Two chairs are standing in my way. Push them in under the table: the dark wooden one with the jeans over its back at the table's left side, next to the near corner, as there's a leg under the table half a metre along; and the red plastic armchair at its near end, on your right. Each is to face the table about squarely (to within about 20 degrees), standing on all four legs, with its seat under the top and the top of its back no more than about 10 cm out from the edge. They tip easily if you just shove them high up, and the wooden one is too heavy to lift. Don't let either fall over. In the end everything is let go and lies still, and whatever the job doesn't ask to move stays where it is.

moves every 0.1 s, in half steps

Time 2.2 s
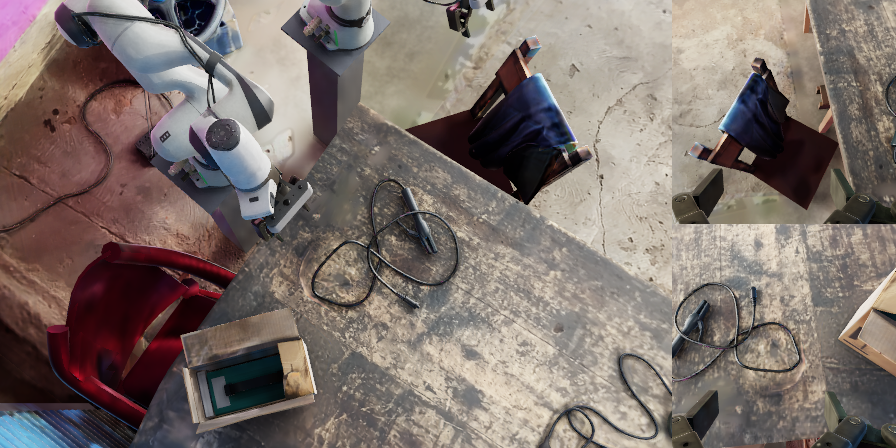C576 R468911348532590471436498423088e368859458 L577906470536588469435500424088e453860557

R471504495502504497500 L511514517499492506500
R441508490504506493500 L521528537495486513500
R415512485503510490500 L532542554494478519500
R419508489500508491500 L529536546496480516500
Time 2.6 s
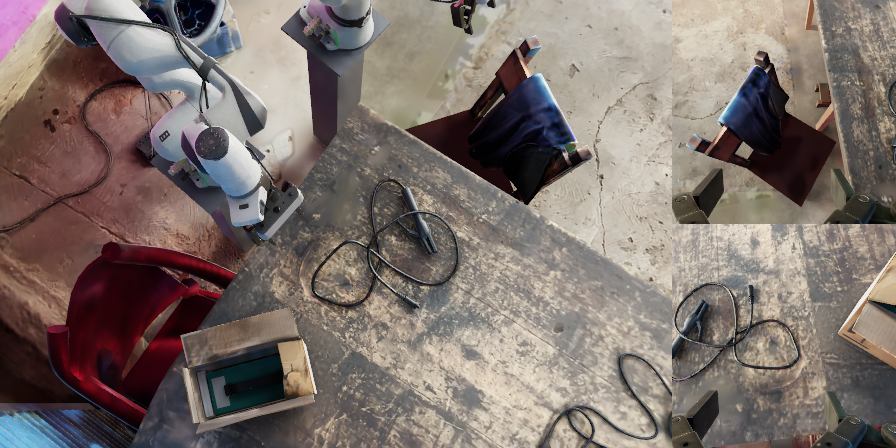C576 R463913345534590474434503425088e367861459 L579909475533589468439495421088e453859556

R410506493499508490500 L531538547495478518500
R406506496498510492500 L533538548495478518500
R395508495499510490500 L538544555494474519500
R417506497498508492500 L531534543496480516500
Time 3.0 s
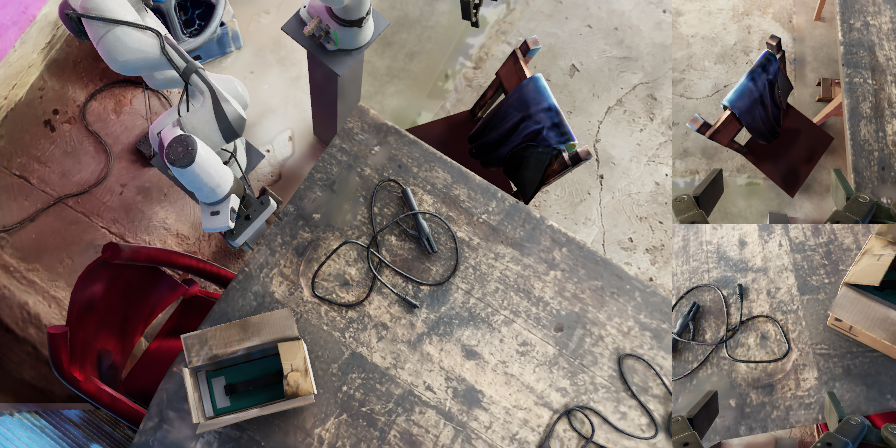C576 R451914343538589474430508429088e367866465 L583915482528591469448488416088e455856553

R416508499498508492500 L533534544495478518500
R414510498499508493500 L537534545495476518500
R402512496500510491500 L543538551493474521500
R421508497499508493500 L538528542494478515500
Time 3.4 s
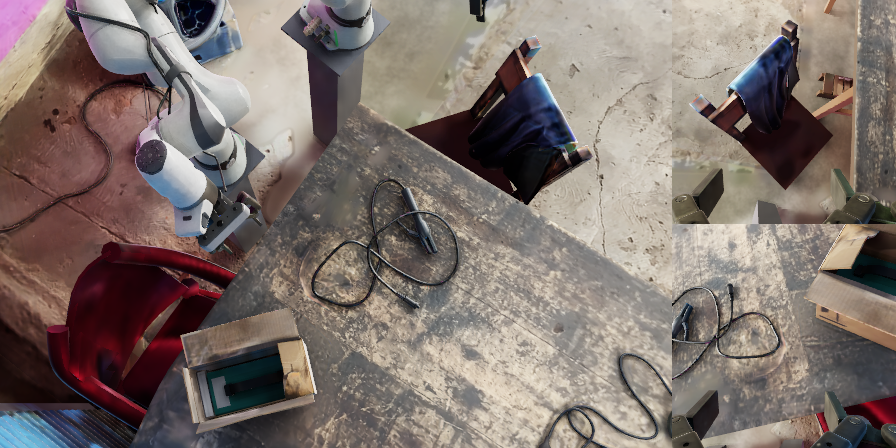C576 R439915341541587473427513433088e368871470 L587921490523592469457481411088e458852550

R419508498499508493500 L540528543493478517500
R416508499499508493500 L542530544494476519500
R404510495500510491500 L545534550493474521500
R421506497499506493500 L539526540495478518500
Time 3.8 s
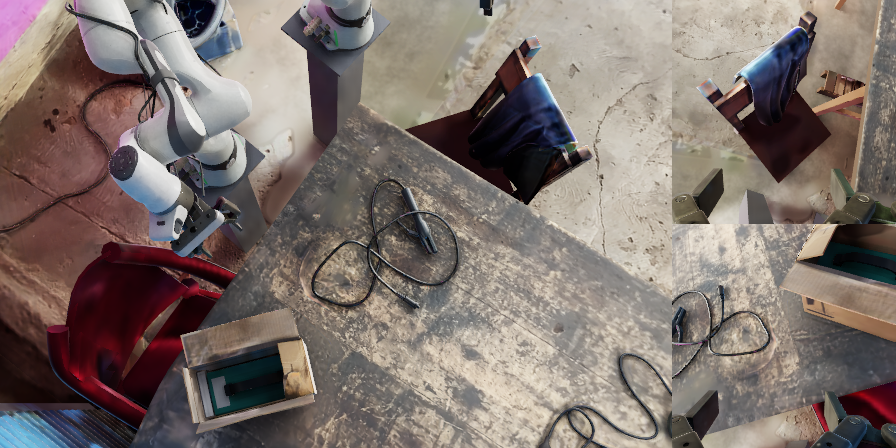C576 R428918339544586473425518437088e371874473 L591927497518593468468475408088e463847548

R419502498499508493500 L541530541495478518500
R413500495499508493500 L542532544494476519500
R403500494500510491500 L546538553493474521500
R420498497501506494500 L540530543493478517500
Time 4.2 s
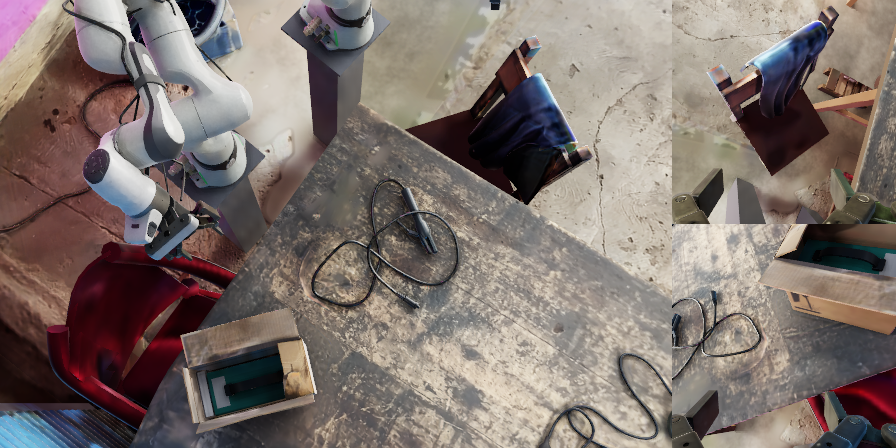C576 R417919337547583471423523440088e373875476 L595932503513593467480470407088e470842545

R416502495503506495500 L542532544495478518500
R411504492505508496500e499498497 L542534544495476518500
R398508489505510496500e498490492 L545538550494474519500
R415508492504506497500 L538530542496480516500
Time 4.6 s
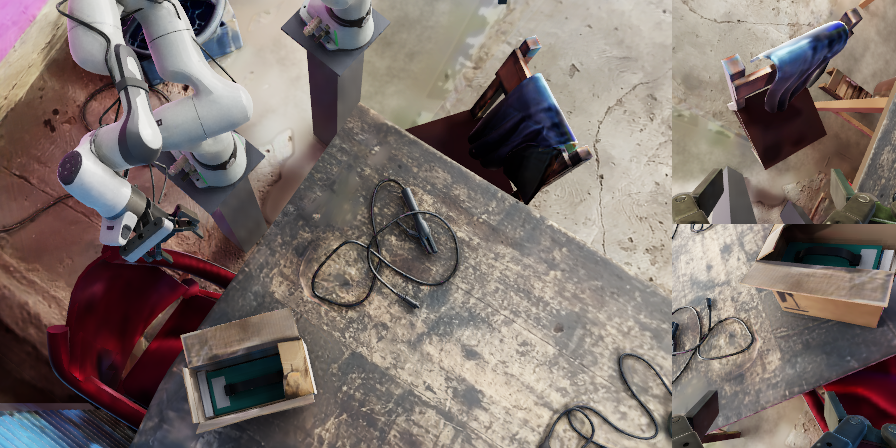C576 R406920336550581470422528444088e372876476 L599938510509593465493466406088e479838542

R411510492506506497500 L539536540496480516495
R406514491506508497500 L540538538495480518495
R394518489509510496500 L541546541493478521495
R413516493507506499500 L537536532496484516500
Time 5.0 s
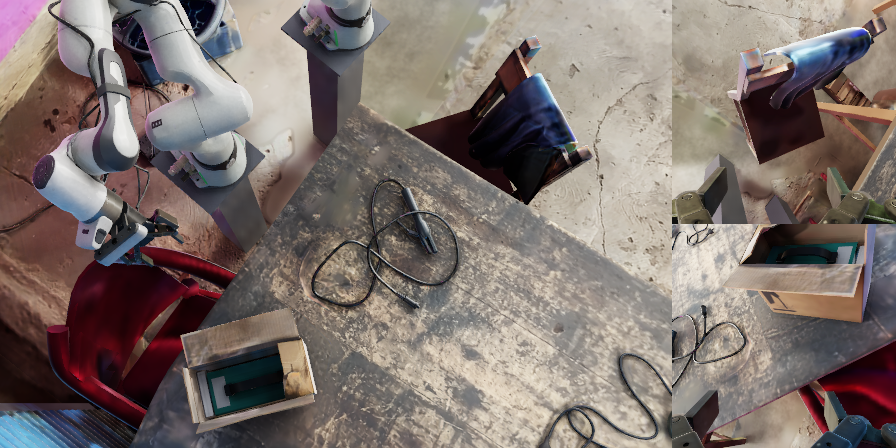C576 R395922333553578468421533449088e371875474 L603944517505593463507463407083e488835539

R410518493508506498500 L536542529495484518500
R410522493508506498500 L537544525495482518500
R400526490509508496500 L538552530491480520500
R419520494508506498500 L532542525493486517500
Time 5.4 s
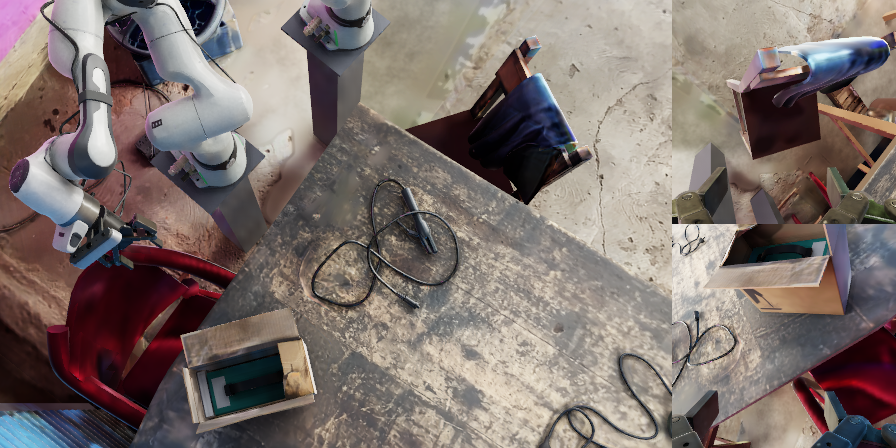C576 R383925332555577467420538454088e370872472 L606951522502592460520461410083e499833535

R420522492506506497500 L531548526495486518500
R420526492507506495500 L532554525494484519500
R411532492508508493500 L534562526493482521500
R426526493507506495500 L529552523495488518500
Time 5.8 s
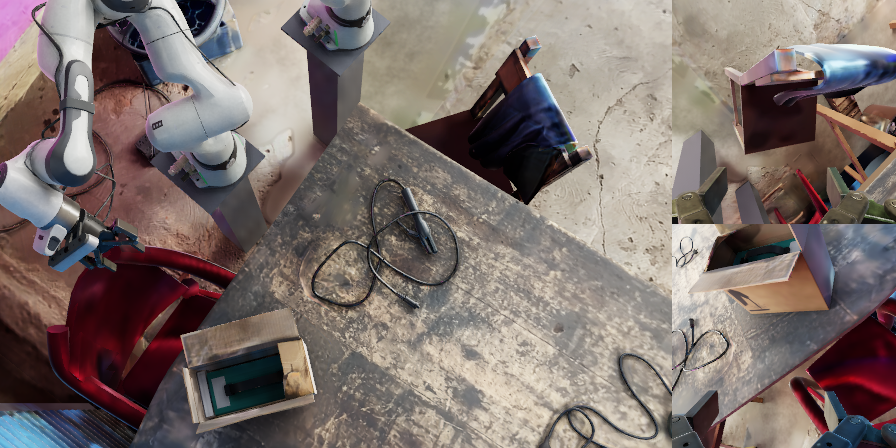C576 R372929331557574466419543459088e367870469 L609958526498590456533459415083e512833529

R423530494507506495500 L529558523497488519500
R423534494508506493500 L531562519496486520500
R413542495509508491500 L531570519493482521500
R431534496507506495500 L526558519496486516500
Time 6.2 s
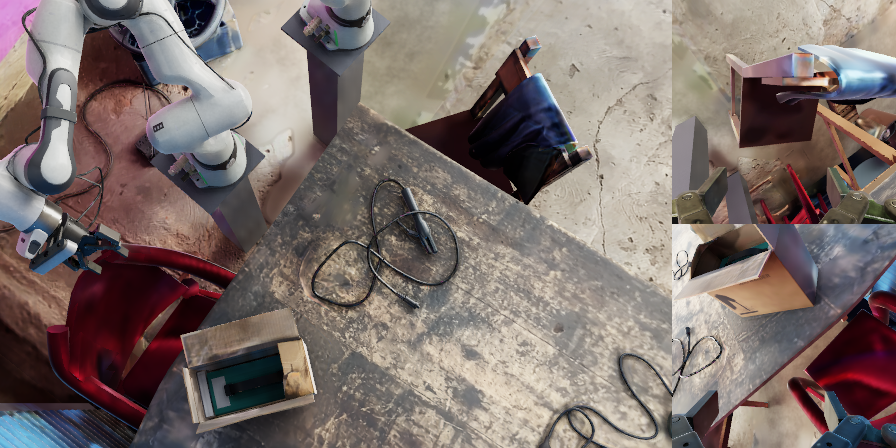C576 R361935330560572464420549466088e363870465 L612967528494588454544461419083e527836521

R430536498508506493500 L524566523497486519500
R429538497508506493500 L524568523494484519500
R421546497509508491500 L525574521491480520500
R436536499508506493500 L523562517491486516500
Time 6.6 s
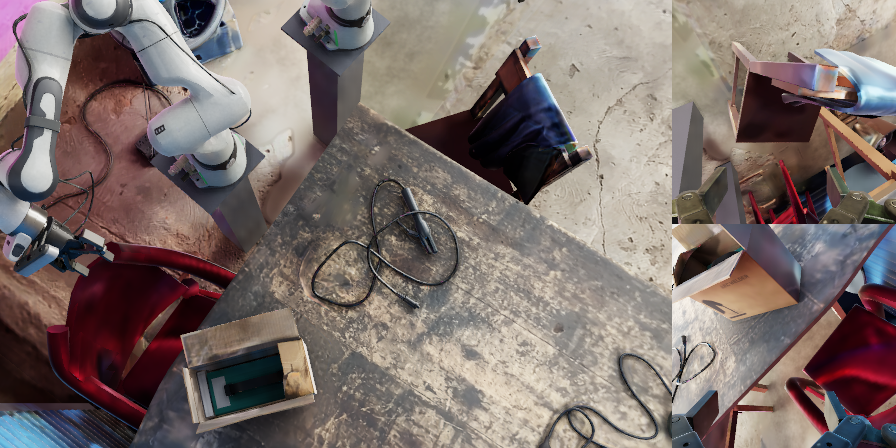C576 R351942329562570463421555472088e359871461 L614977531491587451555464425083e540842515

R435536498507506492500 L523568517491486516500
R432538499507506492500 L524570514490484517500
R423544498508508490500 L527576513489480519500
R438534500507506492500 L524560511491484516500
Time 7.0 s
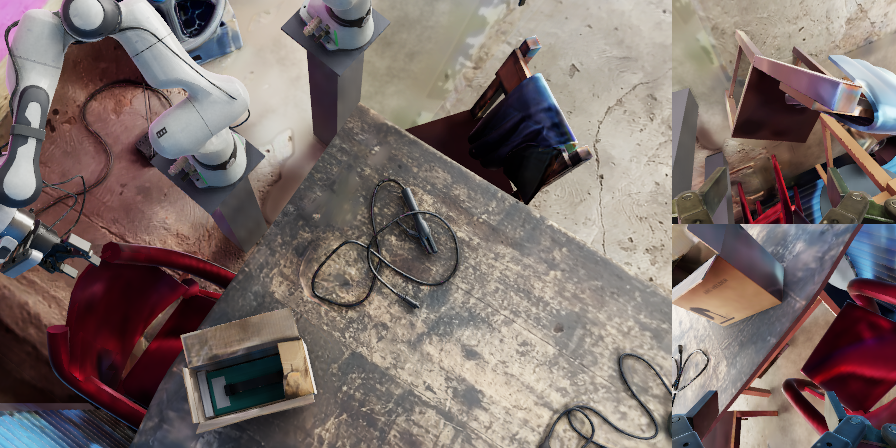C576 R342949328563568461423560479088e354873457 L616987533488584448564466431083e552850513

R436534499506506490500 L525564512491482516500
R436534496506506490500 L526566510492478518500
R427540496505508487500 L529572509490474522500
R444528494504506489500 L523556508490478517500
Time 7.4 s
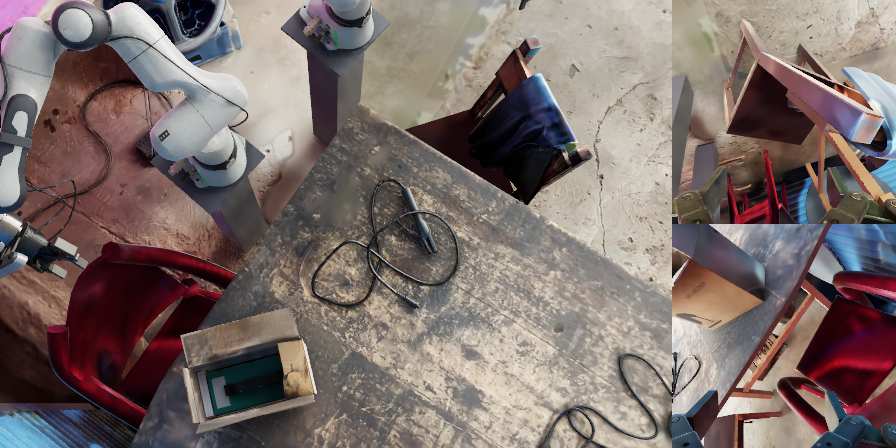C576 R332956329563567461424564486088e350875453 L618997535486582445573470438083e562859514

R441528490503506486500 L523560508490478517500
R441528488501508482500 L525560505489476519500
R430534486500512479500 L526564503488474521500
R447524484497510480500 L522550501490480517500
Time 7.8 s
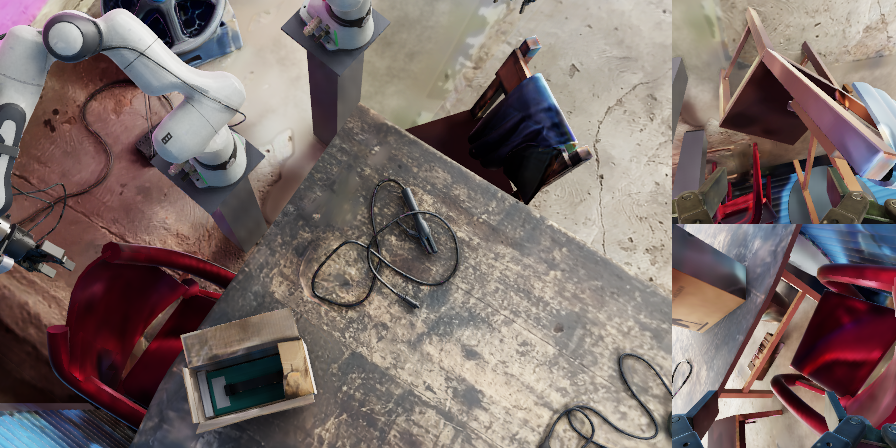C576 R322964330564567461426566492088e345878448 L619999537485579440581475447083e569867517

R445524479497510477500 L522556501491480516500
R444526478497512477500 L523560499491478516500
R433532477497514476500 L524566497490476517500
R446522477497514477500 L520554497490482515500
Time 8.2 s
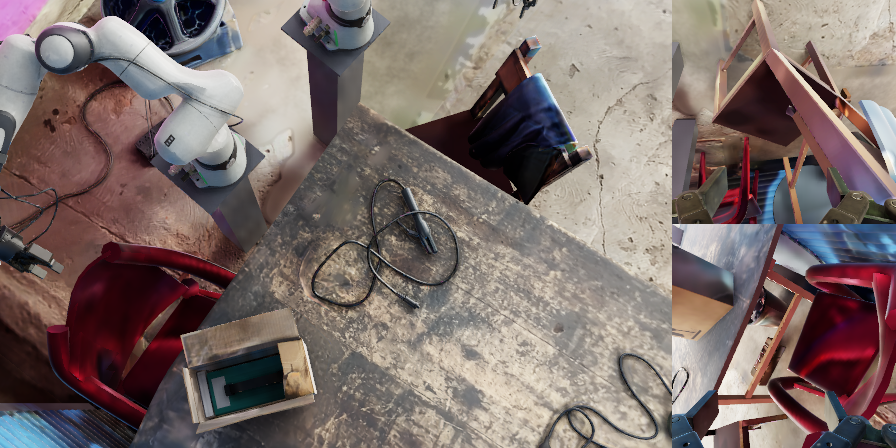C576 R313971330565564459429570497088e340885444 L621999537485576437587481455083e574876520

R446528474498516474500 L521562496490484513500
R446534474499518472500 L522572494490484513500
R436542476502520471500 L524582490490482513500
R449530476500516475500 L521566491491486511500
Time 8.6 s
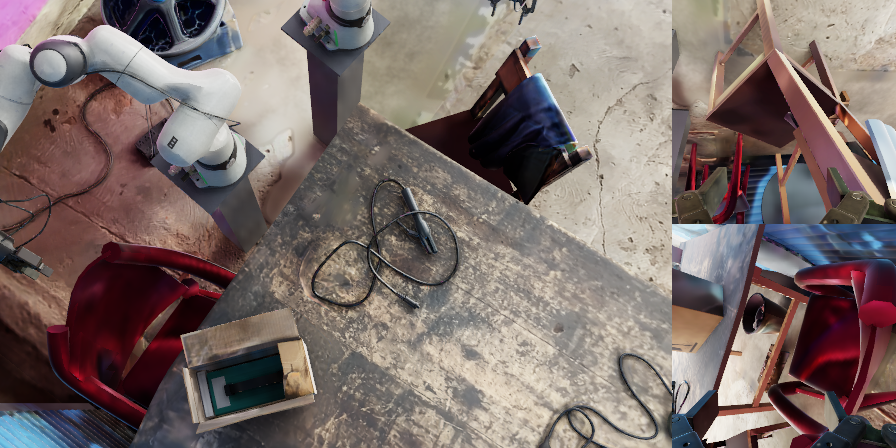C576 R305978329566561456434575504088e336892439 L622999537484574435591485461083e578885523

R455534475498516474500 L520572488491484511500
R457540474498518474500 L522574485491482511500
R454548476500520475500 L524582481490480513500
R464534478498516478500 L519564486492486510500
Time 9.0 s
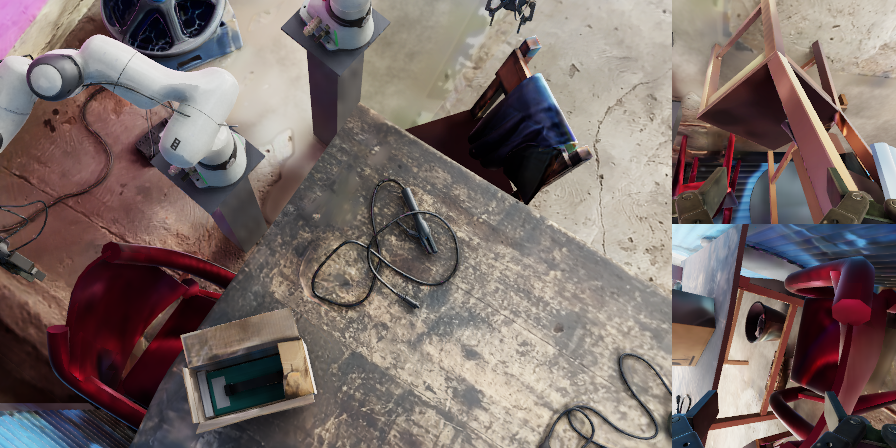C576 R298987329567557453440579511088e333900435 L623999535484572432594489467083e580895526

R470538479498514478500 L520570484493484512500
R473542478498514478500 L520574481492482514500
R472552480498514478500 L521582475491478516500
R478536478497512480500 L520564481491482511500
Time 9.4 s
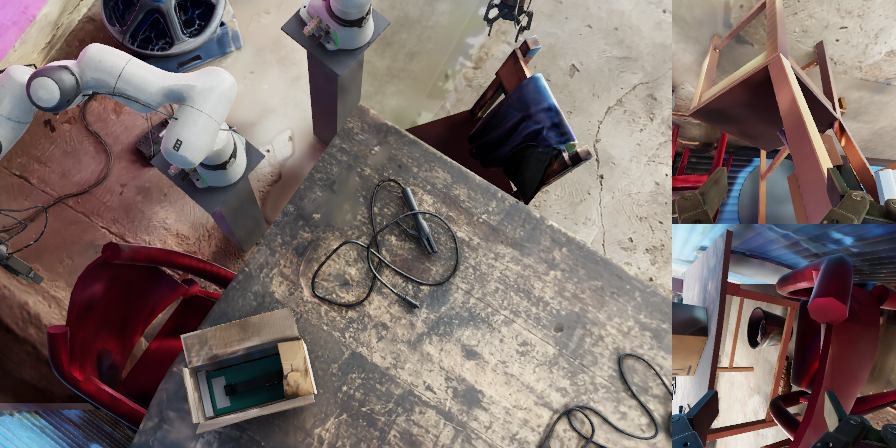C576 R295995328568555451445582515088e332907432 L623999532484569429596495474083e582905528

R482544479497514480500 L517570477492484510500
R487552479498516478500 L517572473494484510500
R487558482499518477500 L520574468494484510500
R492570482500520475500e496564461 L516580459496486507500
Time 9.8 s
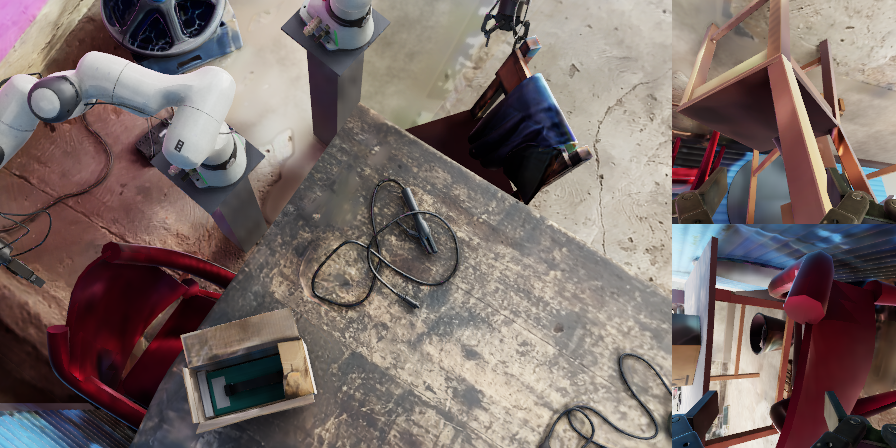C576 R293999328568552448451585520088e331915428 L623999528485566427598499479083e582915530

R493572480500520475500e498562458 L515578456496490503500
R492570482500518479500 L513570457497492501500
R491546479499512486500 L513548468497492501500
R489534478495512488500 L515536474500494500500
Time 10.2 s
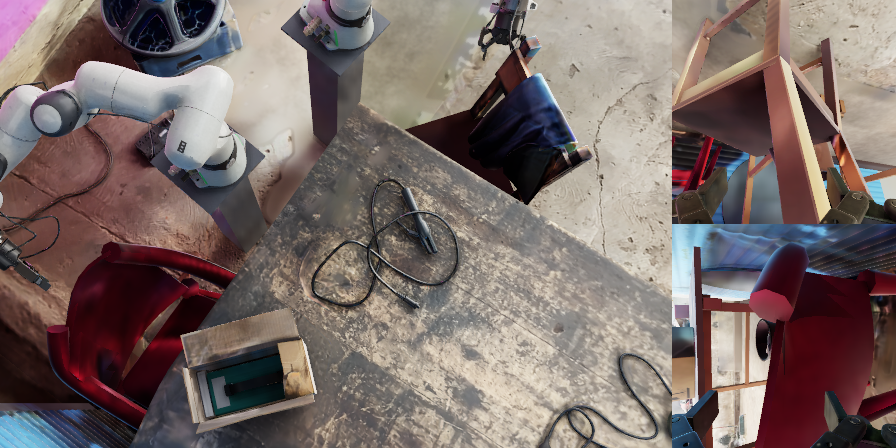C576 R294999328569548446459588526088e330921424 L623999521485566426598500480083e581923530

R488526480495512488500 L514526476500494500500
R489526483495512488500e501526469 L514522476500494500500
R490524485495512488500e501522466 L512522475500494500500
R492522486496510491500 L510520478500494500500
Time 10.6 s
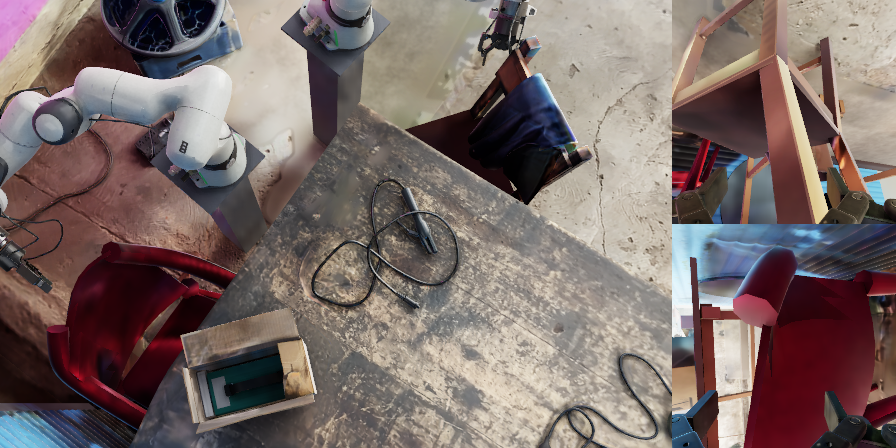C576 R293999327568545443465589528088e331924421 L623999518486565426598500481083e581925529

R492516486497506494500 L509520480502494501500e496512507
R491510483496506495500 L508520482e498510508
R490508485494506494500 L508518482
R492512486495508493500e501518473 L503514486
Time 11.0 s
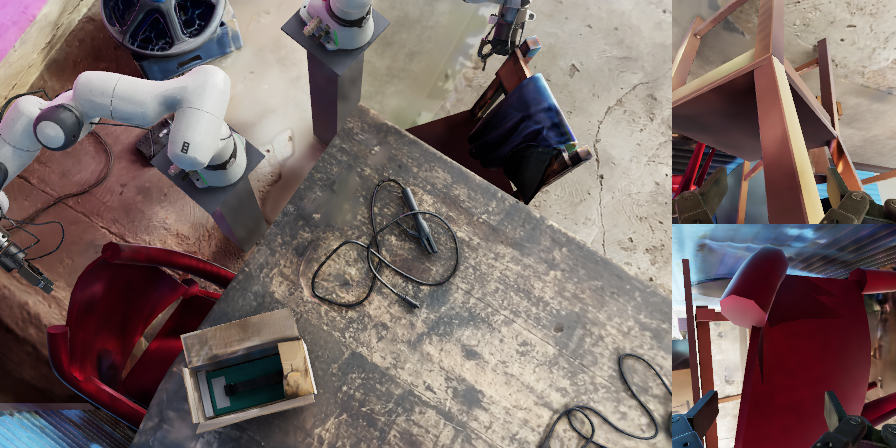C576 R293999327568546443466589530088e330925419 L623999515487566426598499482083e581926529

R493510487495506493500e501516473 L502510492
R495506488494504494500 L502506497
R493496487495502497500 L504504500
R493490487492502498500 L504502500
